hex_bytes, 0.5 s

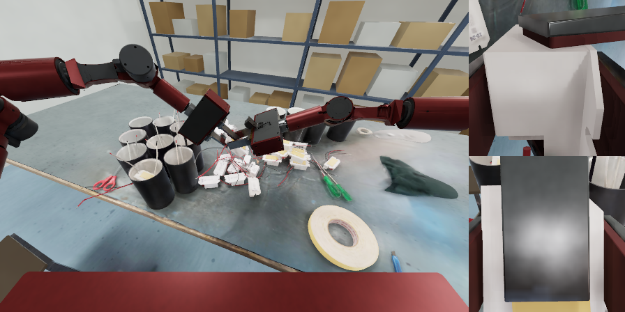R -1 297 405, -89 43 13, 15 0 99, 42. L -7 302 407, 76 64 -10, 63 -77 -10, 33. Base. Head 0 42. Camera 548, 0 67 74, 100 -1 0

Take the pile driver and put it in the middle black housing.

7F68097F78007FC80AFFF8037E38228137FC7FFFFF800800800800800
